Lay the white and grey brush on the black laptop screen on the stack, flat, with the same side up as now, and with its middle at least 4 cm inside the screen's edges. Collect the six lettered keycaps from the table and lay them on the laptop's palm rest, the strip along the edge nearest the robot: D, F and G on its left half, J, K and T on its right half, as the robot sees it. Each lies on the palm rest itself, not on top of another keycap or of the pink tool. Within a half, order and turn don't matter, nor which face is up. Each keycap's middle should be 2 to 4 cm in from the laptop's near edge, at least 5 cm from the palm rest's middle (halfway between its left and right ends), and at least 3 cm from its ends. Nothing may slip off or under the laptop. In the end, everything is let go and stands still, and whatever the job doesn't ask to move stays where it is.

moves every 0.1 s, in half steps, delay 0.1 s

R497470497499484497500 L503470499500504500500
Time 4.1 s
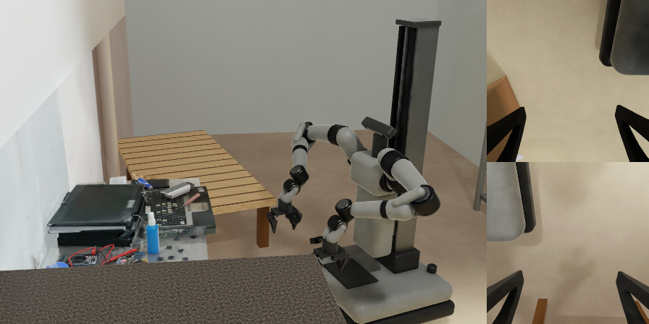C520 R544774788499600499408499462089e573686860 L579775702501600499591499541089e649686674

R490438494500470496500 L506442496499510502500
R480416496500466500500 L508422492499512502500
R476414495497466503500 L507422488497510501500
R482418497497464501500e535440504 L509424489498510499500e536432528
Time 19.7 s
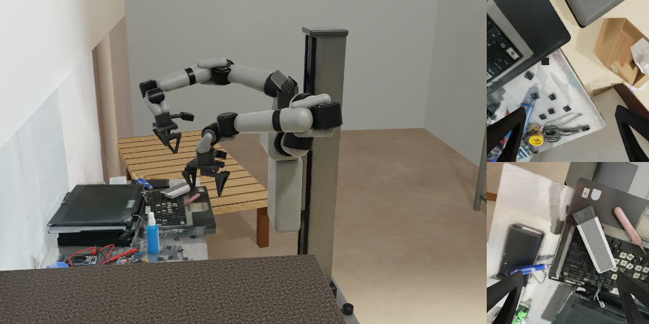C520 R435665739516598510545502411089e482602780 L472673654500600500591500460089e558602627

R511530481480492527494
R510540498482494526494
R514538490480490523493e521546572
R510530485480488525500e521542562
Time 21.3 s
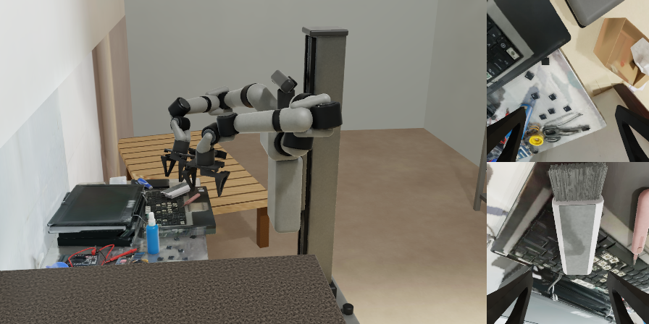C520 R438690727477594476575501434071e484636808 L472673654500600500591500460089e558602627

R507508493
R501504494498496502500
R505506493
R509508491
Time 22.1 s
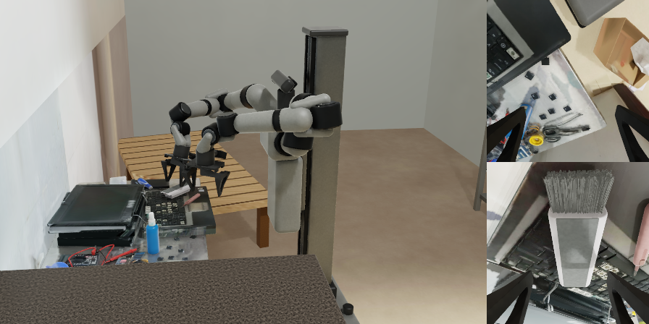C520 R438694726478594475577501436071e484638808 L472673654500600500591500460089e558602627

R505492495
R501492496
R501492496
R501494496
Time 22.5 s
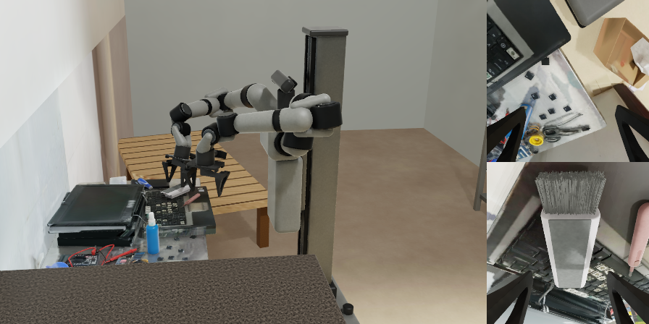C520 R439695725479594474577500437071e484637808 L472673654500600500591500460089e558602627

R500494498
R502496498
hold
hold
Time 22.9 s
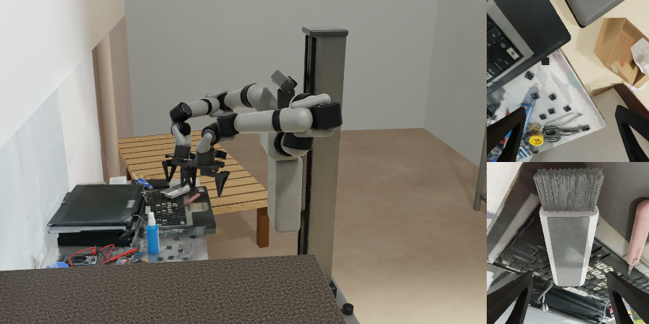C520 R439694725479594474577500437071e484637808 L472673654500600500591500460089e558602627

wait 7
R496506497
R492518497500498500500
R492530497500498500495
R499538496501498496495
R500532500501500496485e498510498
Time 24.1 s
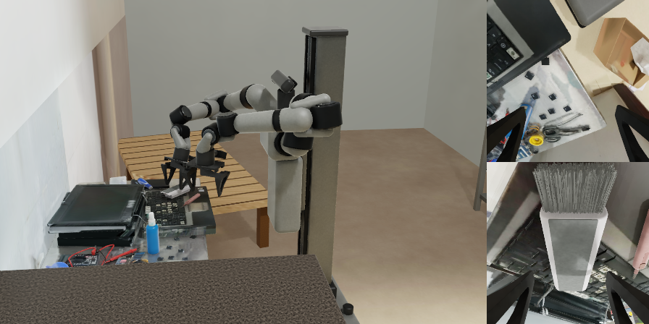C520 R438697724477594474578501437067e484640808 L472673654500600500591500460089e558602627

R502524500500500498488e500500498
R502514502500500498480
R495508503500500500487
R498506502500502500484
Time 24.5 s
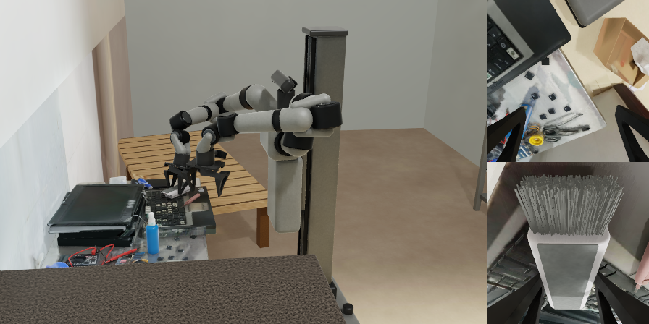C520 R439702724479594473579500438045e483642807 L472673654500600500591500460089e558602627

R499506504500502500488
R500500502500502500489
R501496504502500498489
R499476504e500464498
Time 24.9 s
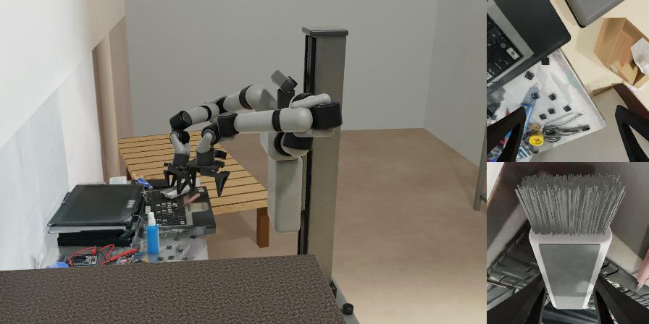C520 R438701724478594473578500438043e483641807 L472673654500600500591500460089e558602627

R497456504e502450498
R493430503
R491422505
R493450507
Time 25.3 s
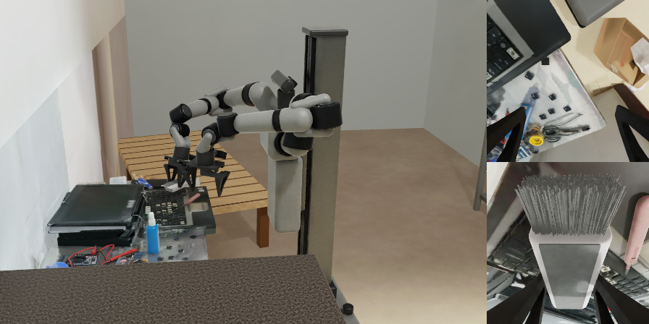C520 R439693723480594472579499439043e483634806 L472673654500600500591500460089e558602627

R490480511
R496502510
R499504508
R499502508
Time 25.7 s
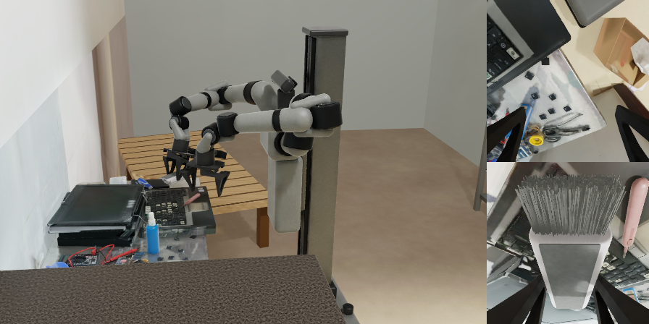C520 R438688723478594472579500439043e484630806 L472673654500600500591500460089e558602627

R499502508
R499502506
R499502504
hold
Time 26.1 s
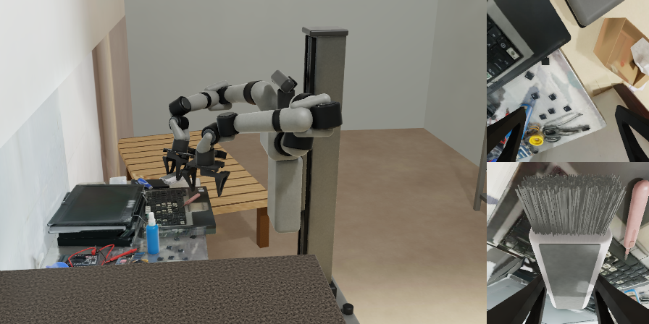C520 R438688724478594473579501438043e484630806 L472673654500600500591500460089e558602627

hold
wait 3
R483488489
R467476479
R450468458
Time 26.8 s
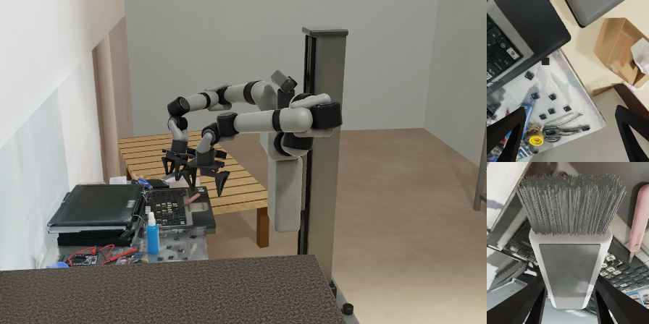C520 R436689725479595475577501437043e483631805 L472673654500600500591500460089e558602627

R448464445
R455470453
R450474454e467488450
R443480453e466490442
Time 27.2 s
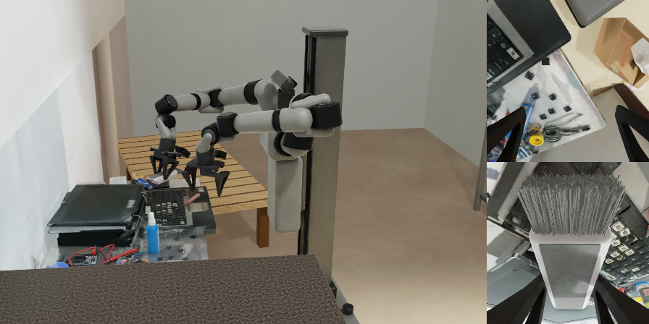C520 R426685718479595475577500437043e475631796 L472673654500600500591500459089e558602627

R439480448
R446486443
R442488441
R446498443e471506427
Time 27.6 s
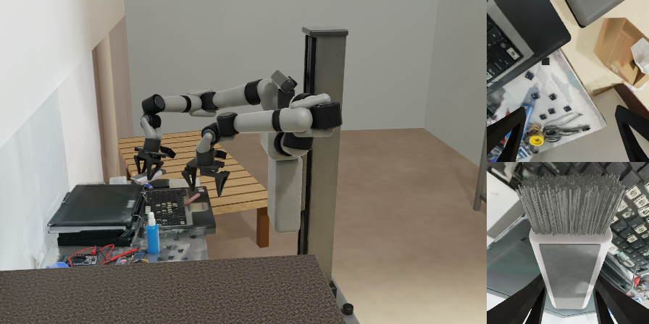C520 R413683711477594476577502437043e468633784 L472673654500600500591500459089e558602627

R450506442496498497490e477498424
R448496445
R450486446493496503490
R470488455496494501490e496464445
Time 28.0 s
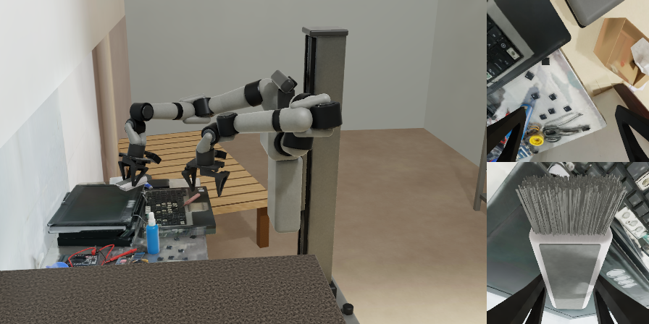C520 R401686704478595476577501436043e464634771 L472673654500600500591500459089e558602627

R477496464e501456452
R478492470
R476490470
R486498472
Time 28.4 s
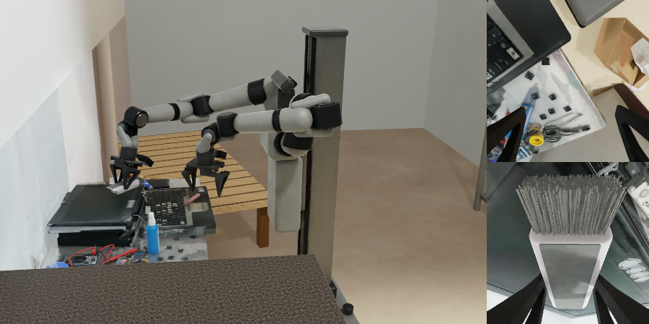C520 R395687700478595476577501436043e463630762 L472673654500600500591500459089e558602627

R495498477e507470469
R499496480e508466475
R496488483
R497492481
